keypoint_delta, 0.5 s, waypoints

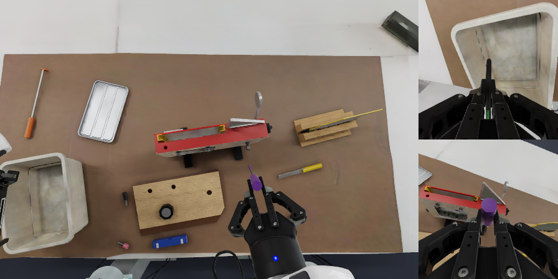R 103 437 -32, -6 65 76, 94 -22 26, 18. L -552 632 -37, -27 92 -29, 96 26 -6, 9. Camera 885, 2 99 13, 100 -3 0

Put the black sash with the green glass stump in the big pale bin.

R498500502517496505483504495 L499500491491497500509502500
